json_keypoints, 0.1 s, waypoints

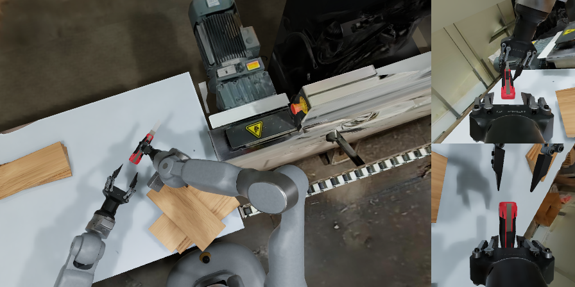R 618 42 159, 59 32 -74, 54 53 66, 37. L 545 117 179, 74 -59 -32, -66 -59 -46, 59. Camera 249 -108 1422, 22 -8 -97, -33 -94 0
{"right": {"points": [546.7, 3.8, 247.8, 602.6, 27.2, 140.4, 633.1, 57.1, 177.8]}, "left": {"points": [455.3, 187.8, 216.8, 518.2, 93.7, 160.6, 570.8, 140.2, 197.4]}}

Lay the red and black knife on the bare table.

{"right": {"points": [546.9, 4.5, 247.9, 612.5, 37.2, 152.3, 623.3, 47.7, 165.5]}, "left": {"points": [480.4, 166.7, 202.0, 544.7, 74.1, 146.7, 594.1, 117.6, 181.4]}}
